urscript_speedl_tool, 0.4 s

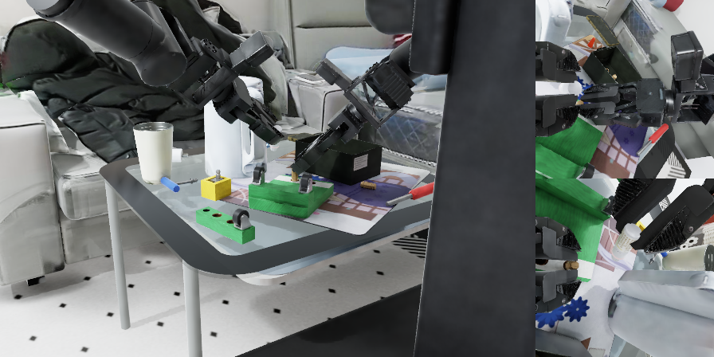R 68 329 1029, -69 70 16, 22 0 98, 13. L 15 246 1002, 61 59 53, 26 49 -83, 15. Camera 387, 0 33 94, 100 0 0

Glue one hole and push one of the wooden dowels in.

speedl(in_tool([-0.010, 0.000, 0.010, 0.00, 0.00, 0.00]), a=5) # right
rq_move(255) # right
speedl(in_tool([0.000, 0.000, 0.000, 0.00, 0.00, 0.00]), a=5) # left
rq_move(255) # left
